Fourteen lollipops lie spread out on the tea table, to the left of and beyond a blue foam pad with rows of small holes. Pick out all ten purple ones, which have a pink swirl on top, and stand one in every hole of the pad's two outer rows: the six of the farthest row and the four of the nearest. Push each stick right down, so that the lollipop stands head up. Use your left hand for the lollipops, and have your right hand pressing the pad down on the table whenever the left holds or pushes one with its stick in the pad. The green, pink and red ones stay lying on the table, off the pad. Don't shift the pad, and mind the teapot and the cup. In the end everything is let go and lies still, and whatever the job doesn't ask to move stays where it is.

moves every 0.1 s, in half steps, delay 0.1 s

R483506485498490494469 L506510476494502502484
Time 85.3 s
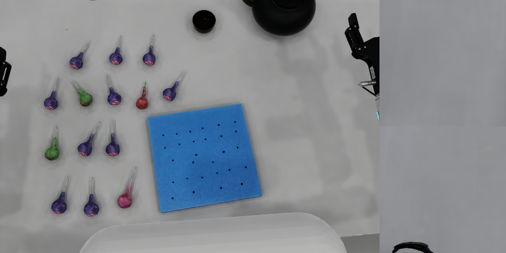C571 R579651357488488599599496512062e577612254 L412645337502485599600491497062e432614236

R483506485498490494469 L506510476494502502484
R493500491494496498479 L503514482496498502489
R479500483488490493495 L510516475492502501500
R447506452477472480500e477538332 L518528433480506505500
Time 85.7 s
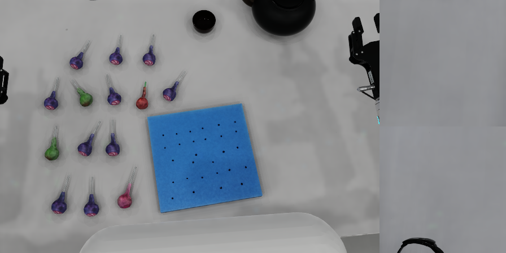C571 R576651355482489598598493517033e578612251 L413646334504488599600492495047e436615229

R430510431466462470500e493534293 L523550397470506506500
R410512406457450457500e531508296 L524562377461506510500
R385508386453436449500e581472335 L519562369457506511500
R380514378450428441500e623440392 L515564363455506513500
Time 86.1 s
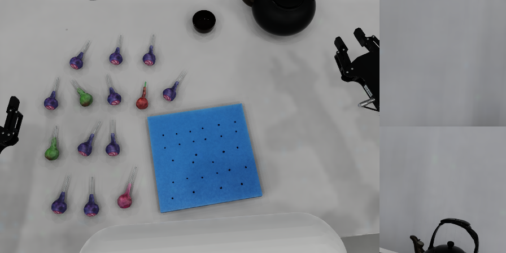C571 R567655347458508591589485542032e583614235 L420654315511509599599494489046e444615208

R384526374452426439500e645414459 L519564365453508515500
R405538386460428443500e636404531 L523562367453510515500e501442392
R430540409465434450500 L521562367455512513500e487432395
R433540425467438456500 L515564361455510513500
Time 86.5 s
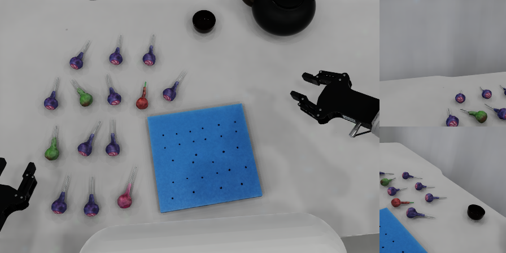C571 R545661324433553553552482583032e605600230 L426666290517540590598498483046e449607187

R427542427469438458500 L517562363455510513500
R432550435472444464500 L522554381463510510500
R439554446476450468500 L517546397469508510500e497450456
R450556461485470481500 L513532429480504507500e494460468
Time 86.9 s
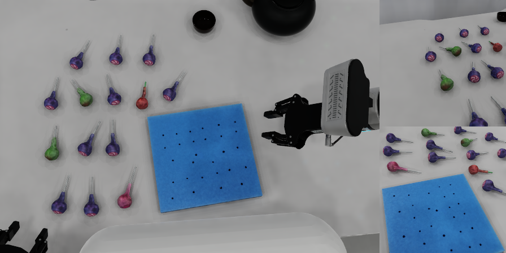C571 R530672308440580507508497600032e608591255 L431679263519566572597499476046e449595174

R458554473494486494500 L505522448488502505500
R477546484 L502510476494502502500
R484530495 L503504490
R492512501
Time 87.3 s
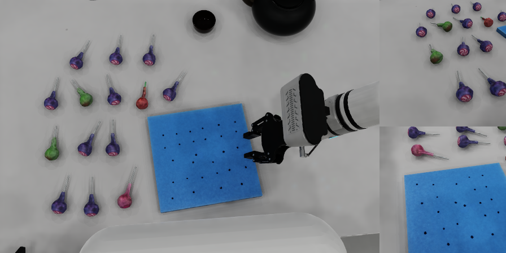C571 R525680304442582501502500600032e601593262 L432681257518571568597500475046e448591171

R496504502
hold
hold
hold
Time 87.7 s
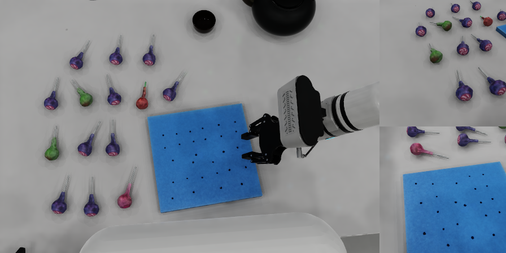C571 R525682305442582501502500600032e600594262 L432681257518571568597500474046e448591170

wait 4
R498504504
R498510506
R496512506
R496512506
R496510506
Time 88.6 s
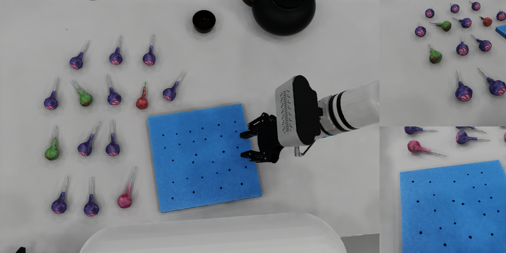C571 R524684306443582501502500600032e599595263 L432681257518571568597500474046e448591170

R496510504
R498510504
R498508502
R498504500
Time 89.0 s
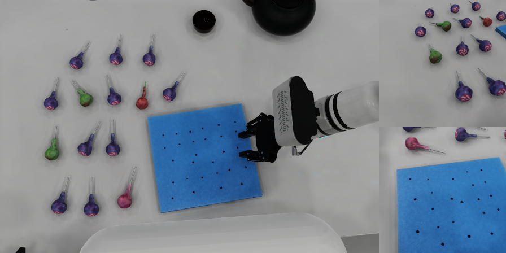C571 R524686306443582501502500600032e597596264 L432681257518571568597500474046e448591170

R498502500
R500504500
R500504500
R498504500
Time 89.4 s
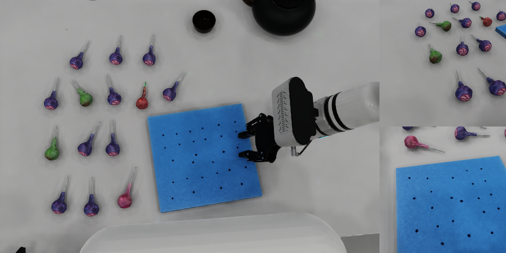C571 R524687307442582501502500600032e597597264 L432681257518571568597500474046e448591170

R498504500
R498504500
R500504500
hold
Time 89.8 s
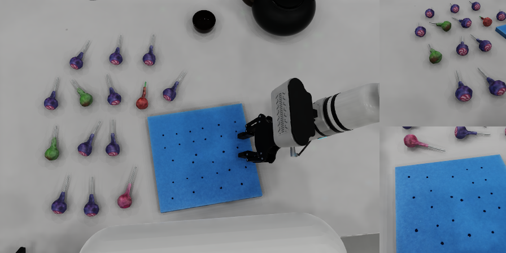C571 R524688307442582501502500600032e596597264 L432681257518571568597500474046e448591170

R500502500
R498504500
R498504500
R498504500
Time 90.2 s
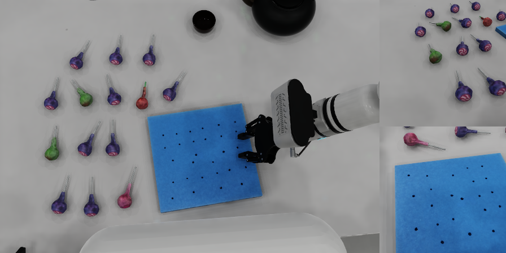C571 R524688307442582501502500600032e596597264 L432681257518571568597500474046e448591170

hold
R500504500
R500504500
R500500500
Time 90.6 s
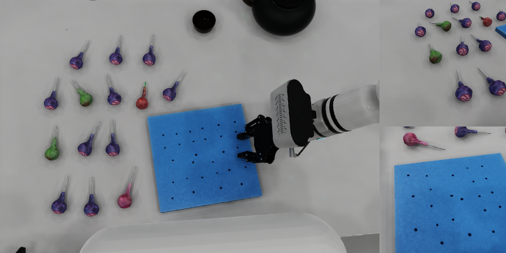C571 R523689307442582501502500600032e595598264 L432681257519571568597500474046e448591170

hold
hold
hold
R500502500 L505504522
R500504500 L509506545
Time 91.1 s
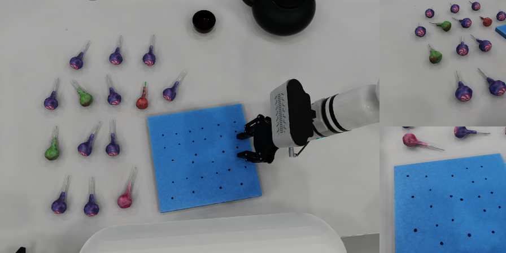C571 R523689307442582501502500600032e595598264 L432682257519571568597499474046e447592171

R500504500 L512508565
R502504500 L513512571
R502504498 L515518575
R502504498 L515522575e466530532
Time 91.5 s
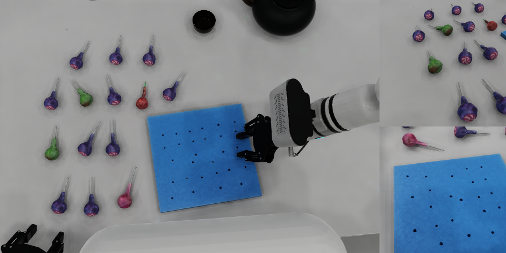C571 R523689307442581501502500600031e595598264 L435684268519571568597499474046e445596175

R502504498 L512524559e466522528
R502504498 L505522540
R502504498 L500518524502498502488
R502504498 L503510518502498500488
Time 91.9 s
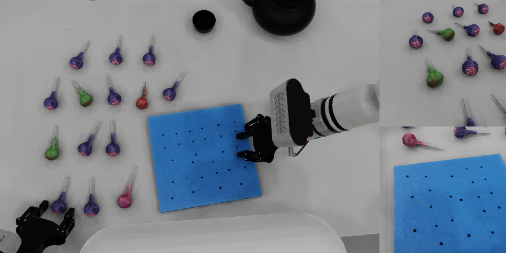C571 R523689307442581501502500600031e595598264 L437690279518571568597500474042e440601180

R502504498 L501504510500498500470e482500503
R502504498 L500500506500500500476e482496501
R502504498 L494498502500502502485
R502504498 L494498502500500502490
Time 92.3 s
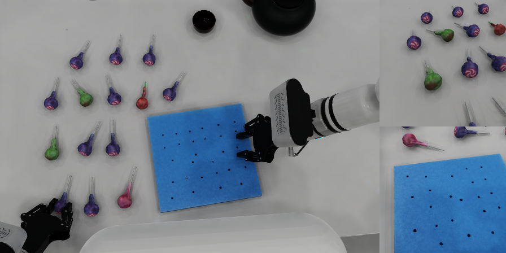C571 R523689307442581501502500600031e595598264 L438690280519571568597499474023e438602181

R502504498 L498500502500500500490
R502504498 L498500502502498500490
R502504498
R502504498
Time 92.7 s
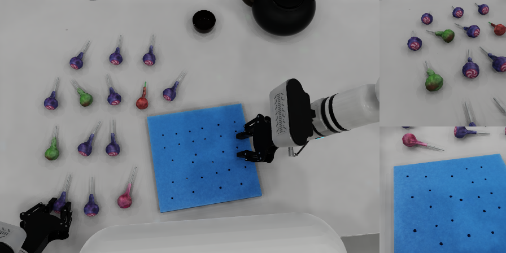C571 R523689307442581501502500600031e595598264 L438690280518570569597500474023e438602182

R502504498
R502504498
R502504498
R502504498
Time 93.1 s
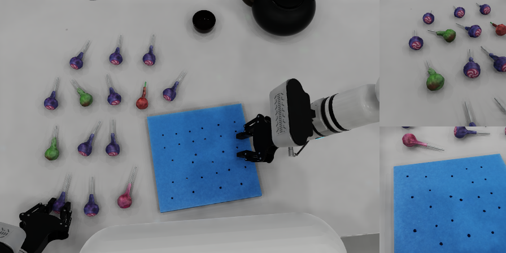C571 R523689307442581501502500600031e595598264 L437690280518570569597500474023e438602181

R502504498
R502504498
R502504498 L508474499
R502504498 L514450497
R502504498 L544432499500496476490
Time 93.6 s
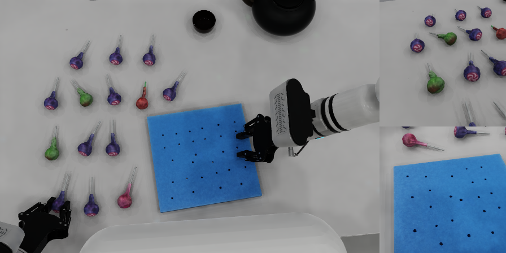C571 R523689307442581501502500600031e595598264 L438687281518570569597499476023e439601180

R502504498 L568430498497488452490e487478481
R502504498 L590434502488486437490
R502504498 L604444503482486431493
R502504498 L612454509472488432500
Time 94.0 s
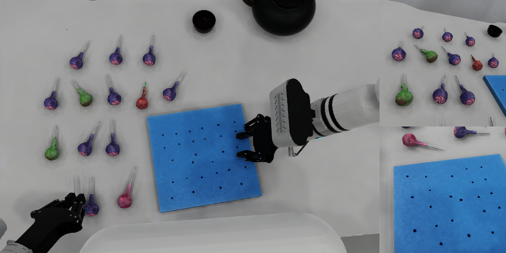C571 R523689307442581501502500600031e595598264 L452673281535564568592463488013e437598177

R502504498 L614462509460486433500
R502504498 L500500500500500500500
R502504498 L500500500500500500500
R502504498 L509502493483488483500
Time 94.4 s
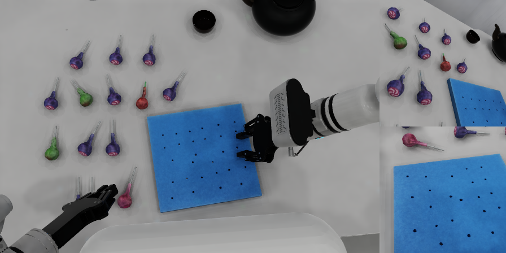C571 R523689307442581501502500600031e595598264 L463670282546562563578437505013e434600180

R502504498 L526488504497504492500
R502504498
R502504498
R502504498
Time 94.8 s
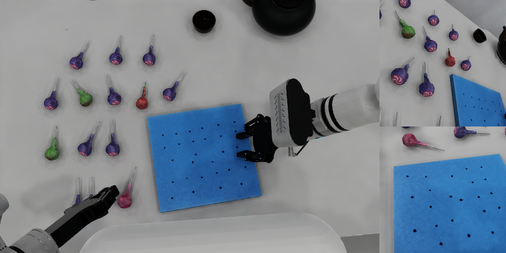C571 R523689307442581501502500600031e595598264 L466668282549561562575434505013e434600180

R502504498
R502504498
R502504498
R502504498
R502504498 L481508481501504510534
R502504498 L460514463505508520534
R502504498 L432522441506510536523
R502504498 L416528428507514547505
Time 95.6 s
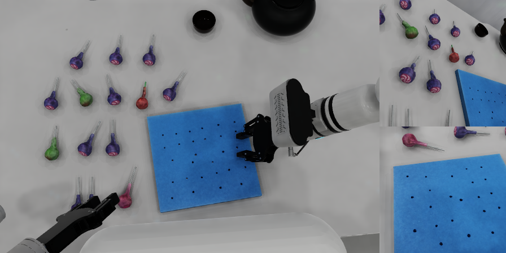C571 R523689307442581501502500600031e595598264 L461670277546565561582443499043e433597178

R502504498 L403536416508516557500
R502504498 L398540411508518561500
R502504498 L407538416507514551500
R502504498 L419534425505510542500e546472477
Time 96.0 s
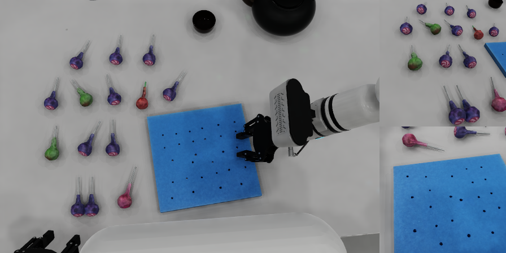C571 R523689307442581501502500600031e595598264 L442677262526575561597481482045e437587169

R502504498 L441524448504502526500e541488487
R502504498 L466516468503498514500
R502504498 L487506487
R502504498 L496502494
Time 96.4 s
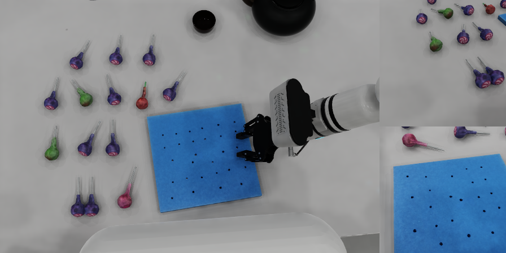C571 R523689307442581501502500600031e595598264 L432681252514577562597500477045e443584166

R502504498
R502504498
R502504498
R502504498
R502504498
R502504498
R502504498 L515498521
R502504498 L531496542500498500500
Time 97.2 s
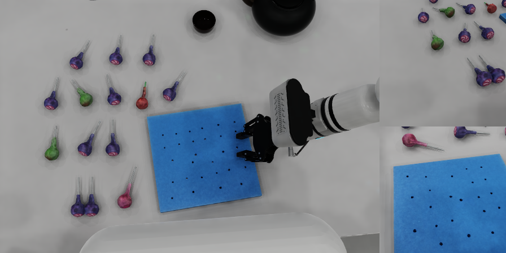C571 R523689307442581501502500600031e595598264 L432682252514577562598500479045e444585166

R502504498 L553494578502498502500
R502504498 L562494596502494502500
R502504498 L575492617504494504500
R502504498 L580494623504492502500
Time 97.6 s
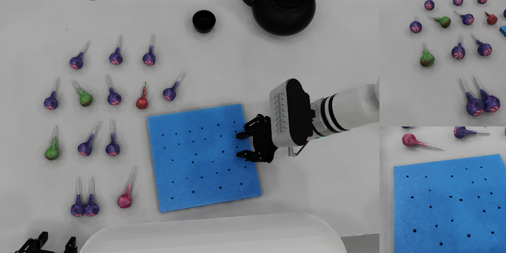C571 R523689307442581501502500600031e595598264 L444682269511578562599500483045e451593173

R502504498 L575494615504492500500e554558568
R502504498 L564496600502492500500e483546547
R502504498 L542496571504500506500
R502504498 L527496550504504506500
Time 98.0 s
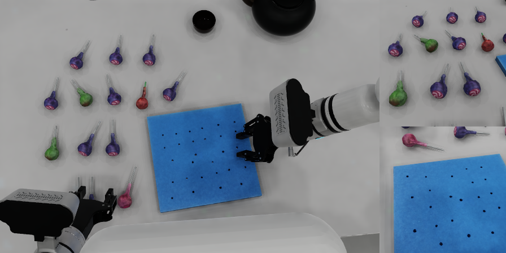C571 R523689307442581501502500600031e595598264 L457682286508578563599498490045e460602182

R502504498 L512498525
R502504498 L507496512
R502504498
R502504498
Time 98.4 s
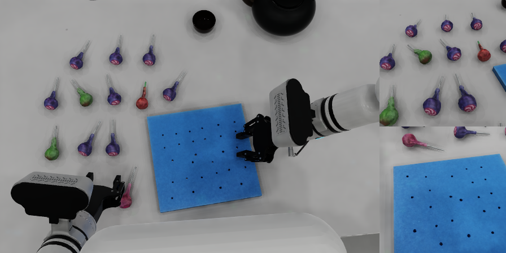C571 R523689307442581501502500600031e595598264 L459682290507577563599500489045e457606186

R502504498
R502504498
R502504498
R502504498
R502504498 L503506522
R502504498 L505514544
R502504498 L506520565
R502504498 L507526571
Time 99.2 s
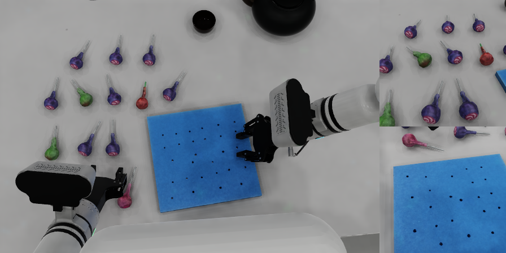C571 R523689307442581501502500600031e595598264 L460684296507577563600499490045e453609191

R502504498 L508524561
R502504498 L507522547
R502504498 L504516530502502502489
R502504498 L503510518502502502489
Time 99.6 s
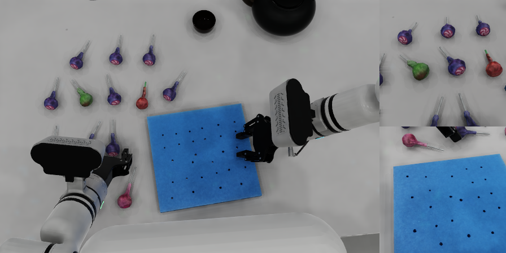C571 R523689307442581501502500600031e595598264 L461689306507577563599500489044e447614201

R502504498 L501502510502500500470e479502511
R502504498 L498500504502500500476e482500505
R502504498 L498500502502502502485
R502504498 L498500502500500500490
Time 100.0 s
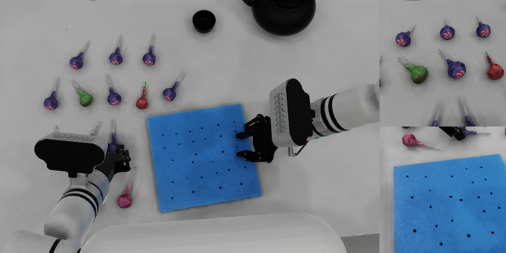C571 R523689307442581501502500600031e595598264 L461690308507577564599500489023e444614203

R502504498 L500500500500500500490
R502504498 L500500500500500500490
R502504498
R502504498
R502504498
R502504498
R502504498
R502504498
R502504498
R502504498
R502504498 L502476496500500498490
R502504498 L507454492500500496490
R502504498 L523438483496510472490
